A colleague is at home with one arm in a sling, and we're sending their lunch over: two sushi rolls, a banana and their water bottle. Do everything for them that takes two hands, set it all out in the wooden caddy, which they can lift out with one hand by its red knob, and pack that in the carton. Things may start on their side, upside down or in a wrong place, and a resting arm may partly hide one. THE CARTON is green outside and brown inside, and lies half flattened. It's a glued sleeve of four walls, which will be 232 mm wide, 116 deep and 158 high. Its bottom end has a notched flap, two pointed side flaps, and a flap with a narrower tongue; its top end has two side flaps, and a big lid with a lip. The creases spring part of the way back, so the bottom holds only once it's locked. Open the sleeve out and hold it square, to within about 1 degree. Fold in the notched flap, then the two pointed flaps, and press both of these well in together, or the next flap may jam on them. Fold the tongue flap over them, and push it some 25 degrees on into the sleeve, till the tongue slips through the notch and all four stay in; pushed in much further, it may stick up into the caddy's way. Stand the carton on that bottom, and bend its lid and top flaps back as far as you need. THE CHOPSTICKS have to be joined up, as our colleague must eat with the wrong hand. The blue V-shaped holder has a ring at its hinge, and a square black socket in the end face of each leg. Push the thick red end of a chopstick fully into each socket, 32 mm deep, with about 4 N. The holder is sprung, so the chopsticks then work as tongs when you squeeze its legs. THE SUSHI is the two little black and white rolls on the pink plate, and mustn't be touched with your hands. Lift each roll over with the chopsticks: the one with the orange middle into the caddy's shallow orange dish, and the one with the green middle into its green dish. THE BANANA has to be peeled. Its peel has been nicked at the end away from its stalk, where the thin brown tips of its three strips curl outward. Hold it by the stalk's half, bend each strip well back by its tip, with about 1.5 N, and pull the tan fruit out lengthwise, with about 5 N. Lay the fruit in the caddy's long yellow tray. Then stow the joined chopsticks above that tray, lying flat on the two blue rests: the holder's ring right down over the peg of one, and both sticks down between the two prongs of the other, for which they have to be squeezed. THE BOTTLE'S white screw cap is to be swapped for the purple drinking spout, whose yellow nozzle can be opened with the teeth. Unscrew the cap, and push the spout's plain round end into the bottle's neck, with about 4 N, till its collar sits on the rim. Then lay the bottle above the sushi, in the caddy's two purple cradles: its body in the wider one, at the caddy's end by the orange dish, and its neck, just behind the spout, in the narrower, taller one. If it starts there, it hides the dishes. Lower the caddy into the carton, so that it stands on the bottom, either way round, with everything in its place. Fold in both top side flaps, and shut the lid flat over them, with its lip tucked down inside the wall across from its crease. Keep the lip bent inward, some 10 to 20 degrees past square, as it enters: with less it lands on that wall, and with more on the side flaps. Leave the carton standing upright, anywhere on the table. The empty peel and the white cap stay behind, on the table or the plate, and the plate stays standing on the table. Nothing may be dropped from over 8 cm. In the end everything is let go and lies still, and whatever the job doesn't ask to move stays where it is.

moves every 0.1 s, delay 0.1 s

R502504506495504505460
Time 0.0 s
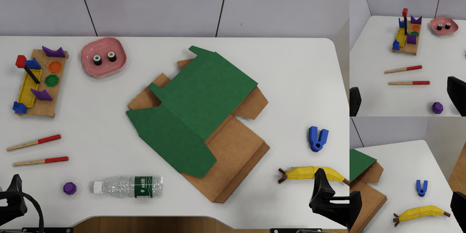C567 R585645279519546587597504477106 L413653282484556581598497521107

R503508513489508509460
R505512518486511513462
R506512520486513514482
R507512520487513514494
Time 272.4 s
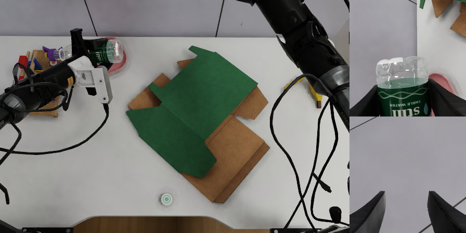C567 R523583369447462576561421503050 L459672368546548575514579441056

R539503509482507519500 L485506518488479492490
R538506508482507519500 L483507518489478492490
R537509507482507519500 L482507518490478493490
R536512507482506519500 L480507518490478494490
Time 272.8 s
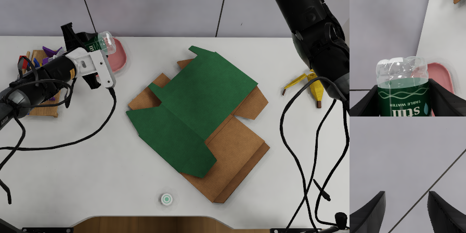C567 R535584373461468586577437511050 L453673373531554578535570438056

R536514506482506519500 L478507518490477494490
R535517506483506519500 L476507518491477495490
R534519505483507519500 L475508517492477497490
R530520503484506518500 L476508515492479498490
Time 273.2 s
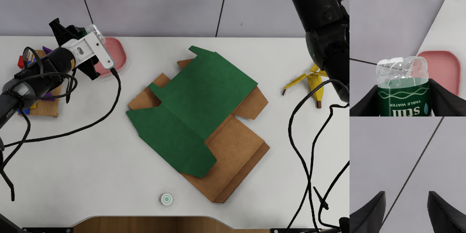C567 R548589376475479595590460515050 L444674380511561578557560445056

R525519502485505516500 L479507513493481497490
R521516501488504514500 L483506510494485498490
R513510499492503509500 L491505506496491499490
R511509498494503507500 L494504505497493500490
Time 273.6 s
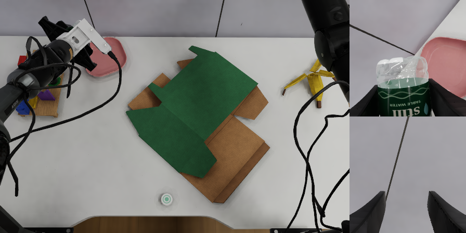C567 R555594377483489598596478514050 L437676383497566575569555453056

R509509498494502505500 L495504505498494500490
R510509498494502504500 L495503506498494500490
R509509498495502504500 L495503506498494500490
R508508498495502504500 L495503505498495500490
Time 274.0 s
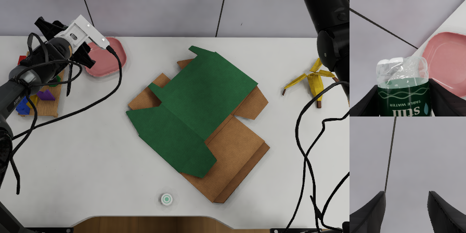C567 R557596377486494599598485513050 L434677384492568573573554458056

R508508498495502503500 L496503505498495500490
R508508498495502504500 L496503505498494500490
R506505498497502503500 L498502504499496500490
R504503498 L501502503
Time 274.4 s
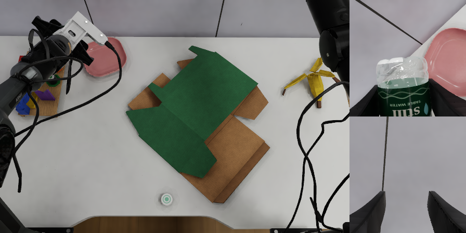C567 R559598377488497599599489512050 L432677385488570571576553461056

R502502497 L503501503
R501501497 L503501503
R501501497 L503501503
R500501497 L503501503
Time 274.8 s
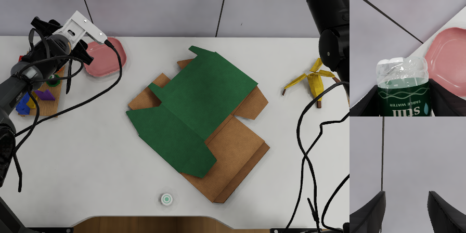C567 R560599377489498599599492511050 L431677385487570570577552462056

R500501497 L503501503
R500501497 L503501503
R500500497 L503501502
R500500497 L503500501
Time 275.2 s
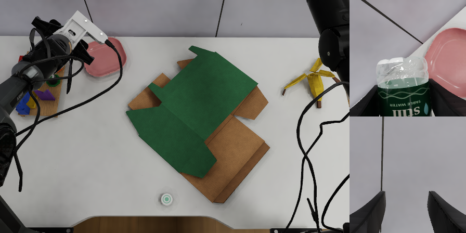C567 R560599377489498599599491511050 L432678386488570570577552462056

R500500498 L502499501
R500501498 L501499501
R500501498
R500501498
R500501498
R500501498
R500500498
hold
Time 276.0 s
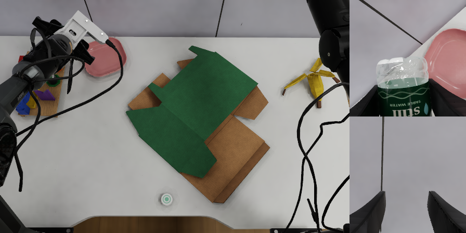C567 R560599377489498599599491511050 L432678386488570571577552462056

R508510500494502505500 L491503503498493500490
R515519500489504511500 L481505505495485499490
R520528500485505517500 L473508504493478498490
R522531500484506520500 L470509501492475497490
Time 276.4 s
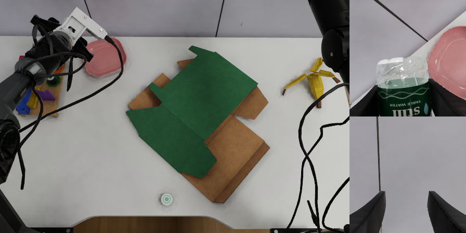C567 R563603376492506600600500508050 L428678388479572566579552469056

R520533499484507520500 L472511497492474496490
R519533498485507520500 L473512494491474496490
R517534497485507520500 L474512491491475496490
R516534497485507519500 L475512489491475496490
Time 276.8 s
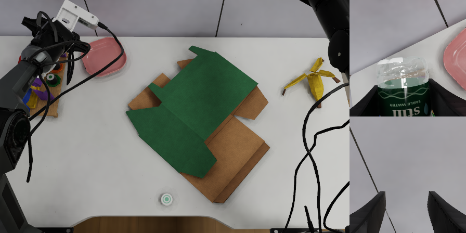C567 R570614376497522597597524498050 L419681388464578552586549487056

R515535496484507519500 L483509491494482496490
R513536496484508520500 L490506493497489497490
R512538496484508520500 L495504496499495498490
R510540496484508520500 L496502498499497498490
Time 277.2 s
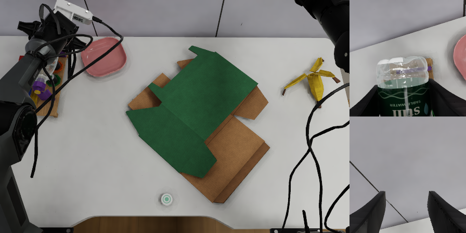C567 R574622374499536593591540486050 L416683387459580543588547497056

R509541495484507519500 L497502498
R507541494484508520500 L497502498
R506541494484508520500 L497502498
R505541493484508520500 L497502498
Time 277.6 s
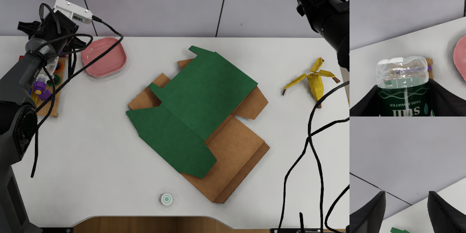C567 R577635371498552585576556468050 L416683387459581542588547498056

R504540493484508519500 L497502498
R503539492484509519500 L497502498
R502538492484509519500 L497502498
R501539491484509520500 L497502498
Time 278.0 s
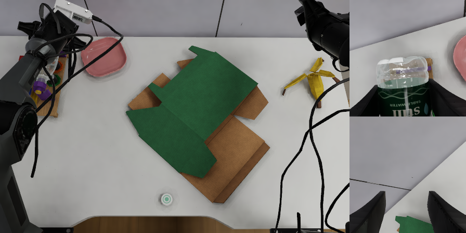C567 R578645369494563577562563453050 L416683387459581542588547498056

R500538490484509520500 L497502498
R499537490484510520500 L497502498
R498536490484510519500 L497502498
R497535490484510519500 L498501499
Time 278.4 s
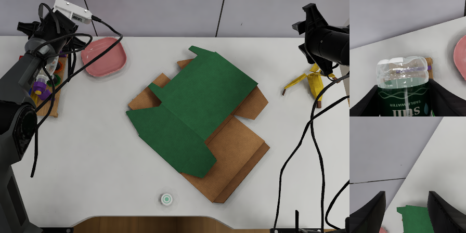C567 R578655365488573567542565437050 L416683387459581542589546498056

R496534489484510519500
R496533489484511519500
R495532489484511519500
R494532488484511519500
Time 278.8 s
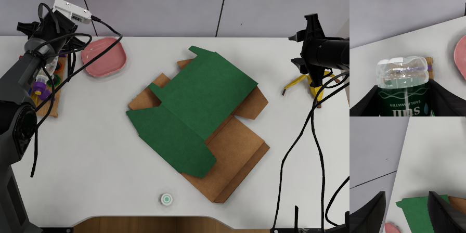C567 R576665362479581555518559421050 L416683386459581541589546498056

R494531488484511519500
R493530488484511519500
R493529488484512519500
R492528488483512519500
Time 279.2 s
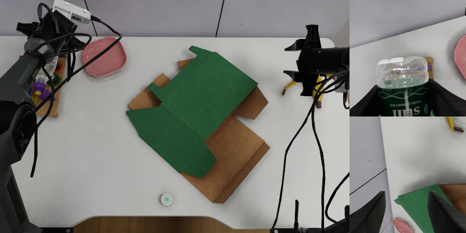C567 R575672359471583547499549413050 L415683386459581541589546498056

R492527488483512519500
R492526488483512519500
R491524489484512518500
R491524489483512518500
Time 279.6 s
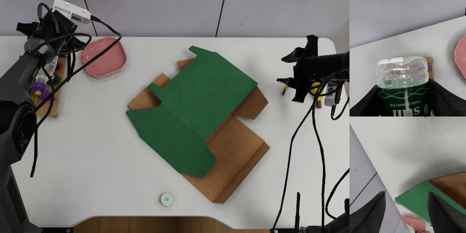C567 R573680356460584537475529408050 L415683386459581541589546498056

R490523489483512518500
R491522488483512519500
R490520489483513519500
R490519489483513518500
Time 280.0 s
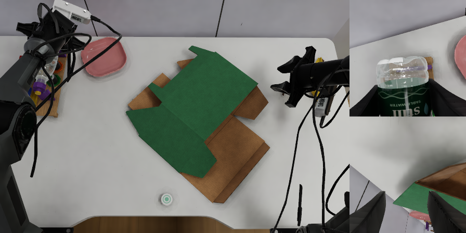C567 R571686353450581530459508409050 L415683386459581541589546498056

R490518489482513518500
R490517490483512518500
R492513492487509513500
R493511493489508512500
